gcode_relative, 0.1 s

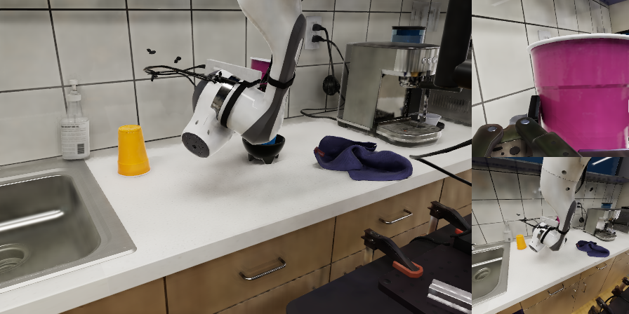R 684 -32 229, 47 -84 27, -85 -52 -13, 73. Camera -131 572 385, 79 -50 -35, -54 -84 0

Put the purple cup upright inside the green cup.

G91 G1 X0.1 Y0.4 Z-0.7 A-0.2 B0.2 C0.0 S72.9
